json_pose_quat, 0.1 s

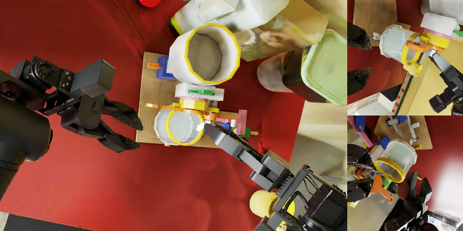R 454 5 199, 36 78 -51, -23 61 76, 18. L 399 118 108, -13 -93 -35, -92 -2 40, 35. Camera 366 336 868, 12 -35 -93, 28 -89 37
{"right": {"position": [0.454, 0.005, 0.199], "rotation": [0.217, -0.020, 0.869, 0.443], "gripper": 0.018}, "left": {"position": [0.399, 0.118, 0.108], "rotation": [0.501, 0.661, -0.488, 0.274], "gripper": 0.035}}

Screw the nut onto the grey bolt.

{"right": {"position": [0.457, 0.001, 0.198], "rotation": [0.199, 0.008, 0.833, 0.516], "gripper": 0.000}}
